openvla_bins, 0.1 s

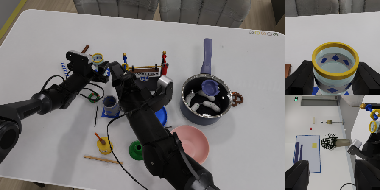R -61 -44 515, -46 -71 53, 5 58 81, 50. L -162 -120 786, 39 -58 72, 91 35 -21, 42. Camera 698, 0 -50 -87

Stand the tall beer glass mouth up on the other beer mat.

128 128 128 128 128 128 160 128 128 128 128 128 128 0
